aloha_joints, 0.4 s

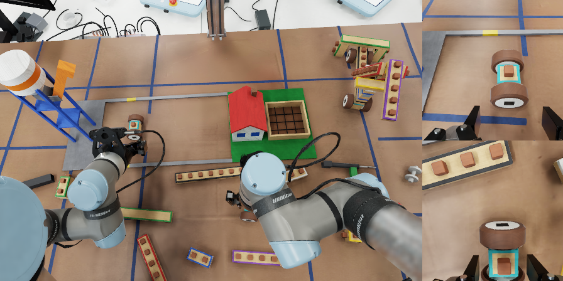R joints 113 -83 130 -139 -90 32, 336 -89 47, 0 0 -100, -16 -99 0, 51. L joints -85 -118 -141 34 87 2, 544 276 55, 71 2 -71, 3 -100 0, 67. Camera 192 -19 828, 41 5 -91, 0 -100 -5
[-1.483, -2.054, -2.467, 0.597, 1.523, 0.041, 0.77, 1.965, -1.448, 2.277, -2.425, -1.573, 0.556, 0.58]

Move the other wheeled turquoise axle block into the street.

[-1.483, -2.054, -2.467, 0.597, 1.523, 0.041, 0.77, 1.964, -1.433, 2.282, -2.445, -1.573, 0.556, 0.59]
